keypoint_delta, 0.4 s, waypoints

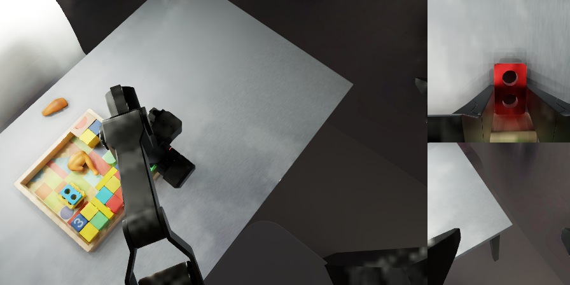R 371 447 279, -25 65 72, 94 -2 34, 86. L -118 719 229, 14 98 17, 78 0 -63, 24. Camera 733, 0 94 34, 100 0 0

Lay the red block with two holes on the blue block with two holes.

R500500500500499500500499500 L503495501497501503506501496
